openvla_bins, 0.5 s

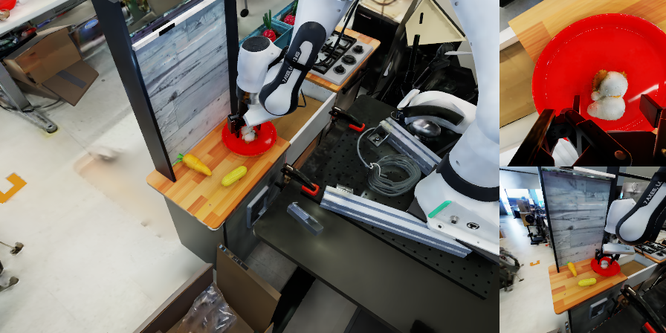R -7 -115 1142, -7 56 83, -88 36 -32, 75. Camera 877, 1 -60 -80

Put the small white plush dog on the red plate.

147 76 81 130 132 136 255
